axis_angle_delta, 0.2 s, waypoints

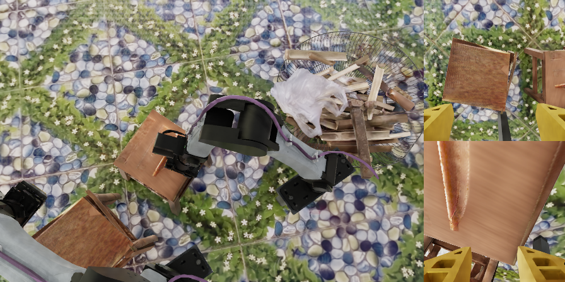R 264 54 309, 10 27 -96, -79 -56 -24, 33. L 301 391 616, 28 10 -96, 35 -94 1, 64. Camera 25 86 1348, 24 -16 -96, -55 -83 0

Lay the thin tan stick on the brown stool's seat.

right position: 6.3 -3.8 5.7; rotation: 0.49 -0.13 -0.86 14.6; gripper: 3.2
left position: 0.0 0.0 0.0
